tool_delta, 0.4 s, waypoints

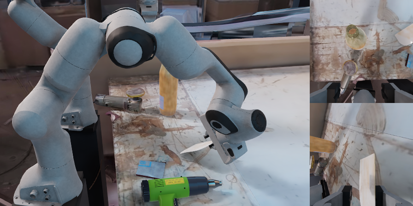R 209 681 951, -38 70 61, 46 71 -53, 29. L -32 377 1291, -1 100 2, 12 2 -99, 55. Camera 781, 0 48 88, 100 0 0

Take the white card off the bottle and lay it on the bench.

R497515505494501499549 L536490514498500461501
